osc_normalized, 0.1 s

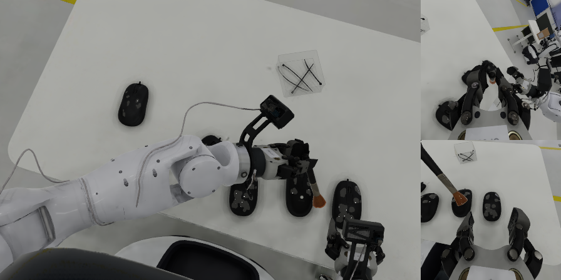R 392 -250 76, 89 15 -44, 17 -99 1, 80. L 466 -119 163, 44 -80 -40, -53 -59 61, 14. Camera 137 -27 1121, 31 10 -95, 31 -95 0

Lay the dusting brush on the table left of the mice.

[0.001, 0.000, -0.007, 0.000, 0.000, 0.000, -0.41, 0.000, 0.000, 0.000, 0.000, 0.000, 0.000, 1.00]
